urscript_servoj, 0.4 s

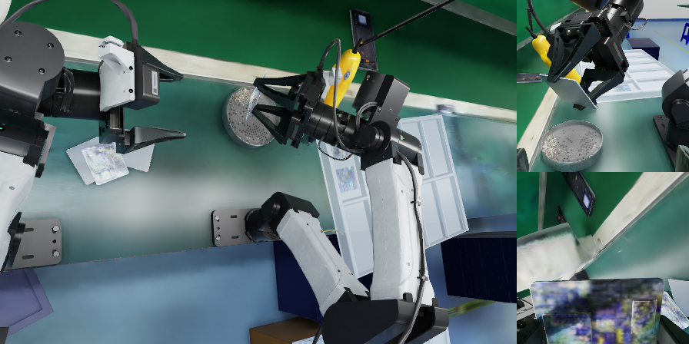R joints -16 50 40 -54 -56 40, 207 -145 190, 47 73 -50, -41 -33 -85, 57. L joints -15 57 16 41 75 0, 168 16 223, 0 -100 0, -100 0 0, 78. Camera 4 196 702, 13 -53 -84, -8 -85 53
servoj([-0.2785, 0.8720, 0.7056, -0.9462, -0.9729, 0.7029]) # right
rq_move(107) # right
servoj([-0.2666, 0.9971, 0.2769, 0.7119, 1.3090, 0.0047]) # left
rq_move(53) # left

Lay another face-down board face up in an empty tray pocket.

servoj([-0.5513, 1.0038, 0.8805, -1.3107, -0.7346, 0.4152]) # right
rq_move(121) # right
servoj([-0.2985, 0.9766, 0.3052, 0.5266, 1.2627, 0.1418]) # left
rq_move(27) # left
